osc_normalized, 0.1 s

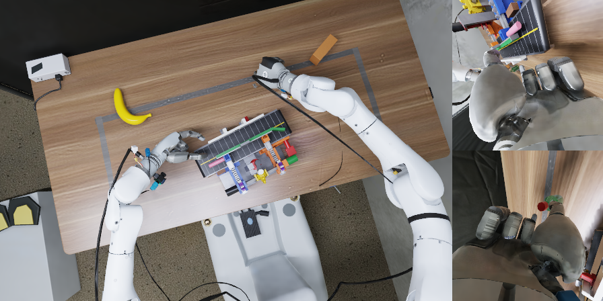R 719 -162 103, 38 -47 -80, -77 -63 0, 41, tips -65 -139 231, -63 -190 231, -28 -145 132, -7 -147 129, 13 -153 122. L 530 137 158, -43 -75 -50, 79 -4 -62, 61, tips -73 133 219, -76 208 220, -33 152 123, -12 154 120, 8 159 113. Camera 404 98 1133, 10 -3 -99, -28 -96 0

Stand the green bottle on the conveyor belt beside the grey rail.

[0.006, -0.007, -0.013, 0.000, 0.000, 0.000, 0.07, 0.000, 0.000, 0.000, 0.000, 0.000, 0.000, 0.000, 0.000, 0.000, 0.000, 0.000, 0.000, 0.000, 0.000, 0.000, 0.000, 0.000, 0.000, 0.000, 0.000, 0.000, -0.30, 0.000, 0.000, 0.000, 0.000, 0.000, 0.000, 0.000, 0.000, 0.000, 0.000, 0.000, 0.000, 0.000, 0.000, 0.000]
